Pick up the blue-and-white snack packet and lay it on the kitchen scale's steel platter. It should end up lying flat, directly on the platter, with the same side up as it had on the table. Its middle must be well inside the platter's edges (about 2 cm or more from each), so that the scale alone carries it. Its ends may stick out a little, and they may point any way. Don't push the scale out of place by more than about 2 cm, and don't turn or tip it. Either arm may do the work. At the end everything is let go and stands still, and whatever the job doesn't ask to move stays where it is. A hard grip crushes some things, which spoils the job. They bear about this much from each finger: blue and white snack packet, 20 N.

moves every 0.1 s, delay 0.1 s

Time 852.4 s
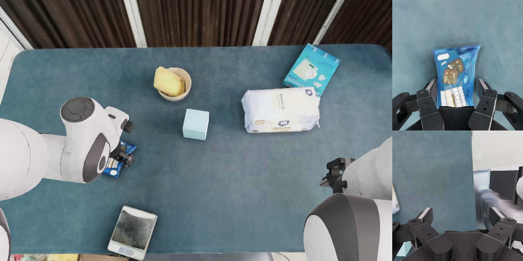C566 R562644274500600498492498400085e552557158 L437717323499600501590501456059e431565252

L507456484
L510457477
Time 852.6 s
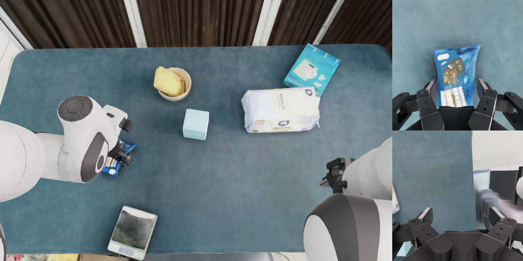C566 R562644274500600498492498400085e552557158 L436714323499600501590501457059e431563249

L513460472
L514470473
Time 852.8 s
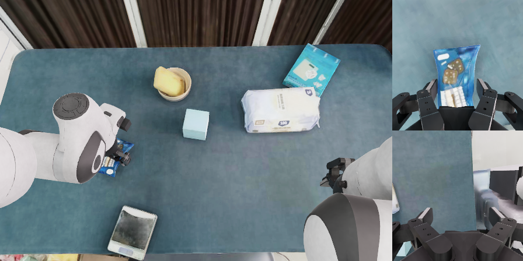C566 R562644274500600498492498400085e552557158 L436709321499600502590502456059e431560245

L514478476
L513485482
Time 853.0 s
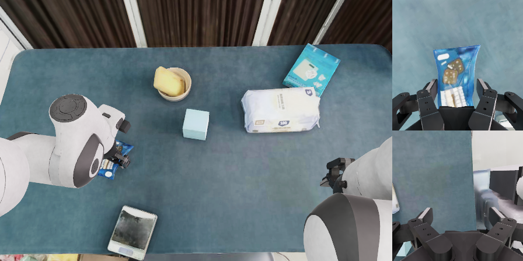C566 R562644274500600498492498400085e552557158 L437705318498600502590502456059e431558240

L512489487
L511491491
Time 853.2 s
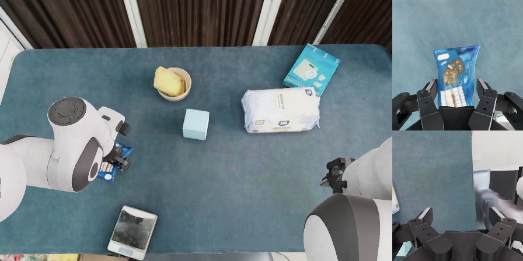C566 R562644274500600498492498400085e552557158 L437704316498600502589502455059e431557238

L511491494
L511491495
